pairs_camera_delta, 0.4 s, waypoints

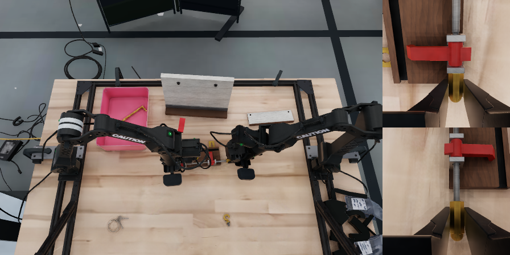R 146 119 1051, -49 40 77, -8 -91 42, 13. L -66 136 1044, 6 41 91, 8 91 -41, 13. Camera 1041, -1 -41 -91

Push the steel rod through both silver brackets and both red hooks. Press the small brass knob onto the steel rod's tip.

R: position x=-10 y=+0 z=-1 rotation rx=+0.0 ry=+0.2 rz=+0.1 grip=-13 | L: position x=+0 y=+0 z=+0 rotation rx=+0.1 ry=+0.0 rz=-0.2 grip=-13
